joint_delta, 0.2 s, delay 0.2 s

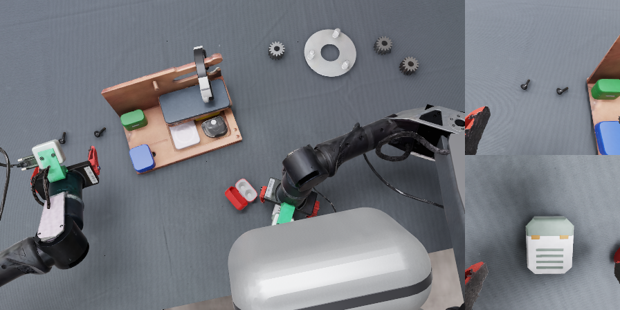R joints 15 157 -54 -19 -89 -46, 259 -62 47, -16 9 -98, 51 86 0, 98. L joints -24 106 -35 72 77 -88, 431 364 204, 80 9 -60, 11 -99 -1, 98. Camera 165 84 1024, 24 -5 -97, -21 -98 0

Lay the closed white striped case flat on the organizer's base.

R560416541561507457501 L500500500500500500501
